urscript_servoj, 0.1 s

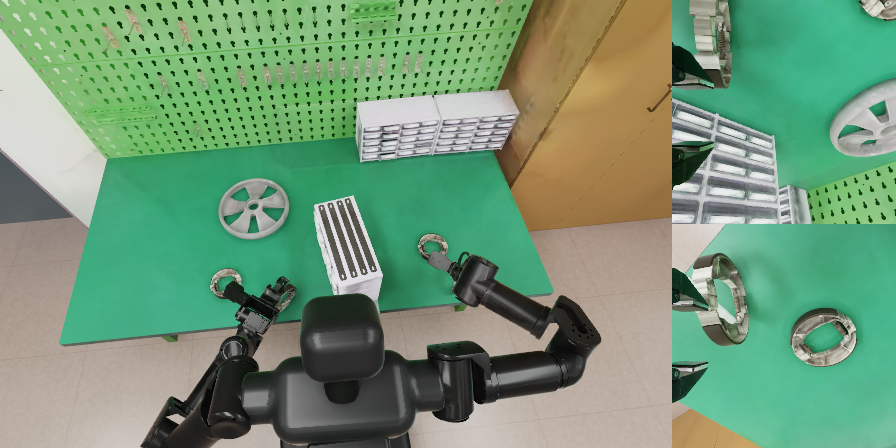R joints -30 -82 51 -130 -38 74 -2, 404 -454 151, 48 -31 -82, 66 -49 57, 45. L joints 25 42 -11 -138 110 -3 49, 386 173 165, 72 -30 -62, 47 -44 76, 45. Camera -119 5 1371, 52 -2 -85, -6 -100 -2
servoj([-0.5244, -1.4229, 0.8859, -2.2612, -0.6582, 1.2974, -0.0273]) # right
rq_move(148) # right
servoj([0.4429, 0.7301, -0.1906, -2.4084, 1.9146, -0.0573, 0.8514]) # left
rq_move(147) # left

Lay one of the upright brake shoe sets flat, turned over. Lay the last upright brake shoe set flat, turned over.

servoj([-0.8454, -1.1827, 1.1272, -2.1371, -0.8924, 1.5612, -0.3302]) # right
rq_move(145) # right
servoj([0.4851, 0.5977, -0.3447, -2.4487, 1.5956, -0.1641, 0.8925]) # left
rq_move(145) # left
